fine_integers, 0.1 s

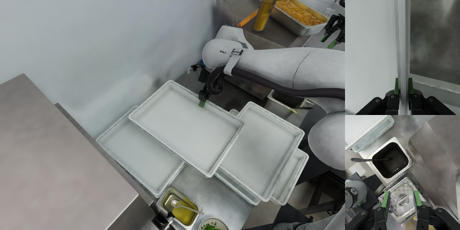R 320 -390 433, 15 21 -97, 82 -57 0, 45. L 604 125 243, -2 35 -94, 5 -94 -35, 17. Camera 352 625 910, 38 -43 -82, -75 -66 0
32030,-39000,43349,-26628,-13870,-3477,4520,60375,12522,24255,-27866,-778,210,1650

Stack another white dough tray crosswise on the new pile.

32043,-38999,43368,-26630,-13869,-3467,4542,52302,8220,25030,-27754,-989,240,2
